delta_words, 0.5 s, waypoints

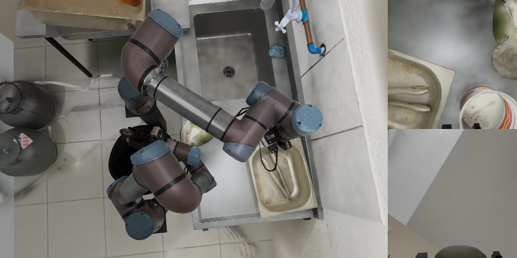R -279 1096 151, -95 0 33, -18 -83 -53, 60. L 288 976 128, 0 100 0, -47 0 88, 20. Camera 1343, 0 99 15, 100 0 0

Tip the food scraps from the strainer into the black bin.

R left 36 down 7 near 91 tipnear 63 ccw 21 tipleft 8 close 40 L right 0 tipaway 0 open 1
